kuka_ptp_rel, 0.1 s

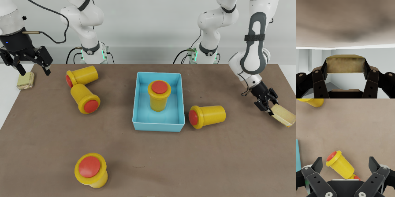R joints -2 4 0 -84 3 96 3, 611 -406 371, 14 6 -99, -6 -100 -7, 88. L joints 13 6 -1 -142 143 142 19, 549 632 53, 68 60 -42, -66 75 -1, 67. Camera 1077 -23 868, -59 1 -81, 0 100 1

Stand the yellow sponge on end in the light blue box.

L: PTP_REL {A1 -0.83, A2 -3.43, A3 -1.29, A4 -1.14, A5 -5.57, A6 1.23, A7 4.14}
L: GRIP(26.4)
